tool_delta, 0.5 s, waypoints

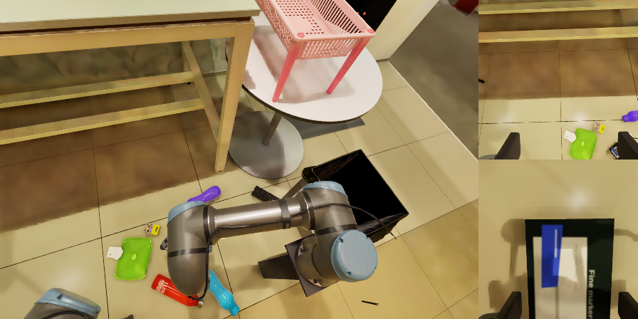R -114 1353 114, 0 100 1, 55 -1 83, 88. L -523 341 109, -17 88 45, 94 1 33, 88. Camera 1394, 13 87 47, 99 -15 0

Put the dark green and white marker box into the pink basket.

R500500525500500500500
